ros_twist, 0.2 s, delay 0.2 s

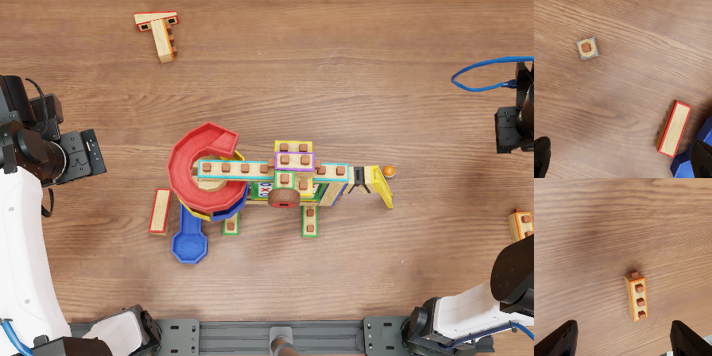R 306 -407 214, -2 -34 -94, -9 -94 34, 56. L 273 345 221, 29 8 -95, 30 -95 1, 83. Camera 26 42 910, 31 -2 -95, -1 -100 2

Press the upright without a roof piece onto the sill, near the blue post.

right_twist: {linear: {x: -0.045, y: -0.077, z: -0.089}, angular: {x: 0.19, y: 0.38, z: -0.03}}
right_gripper: {position: 0.055}
left_twist: {linear: {x: 0.000, y: 0.000, z: 0.000}, angular: {x: 0.00, y: 0.00, z: 0.00}}
left_gripper: {position: 0.083}
